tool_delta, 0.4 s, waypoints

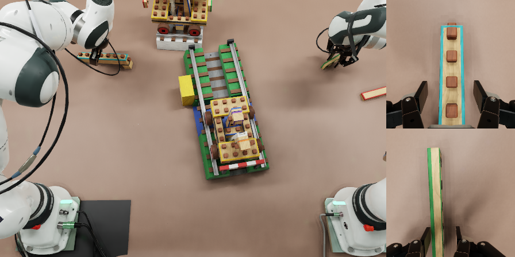R 571 1005 671, 0 100 -2, 53 -1 -85, 40. L -406 998 694, -34 94 4, 17 2 99, 65. Camera 1035, -1 94 35, 100 1 0

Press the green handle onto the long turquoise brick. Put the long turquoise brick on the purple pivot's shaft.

R507492513501502500501 L498503510499500500501
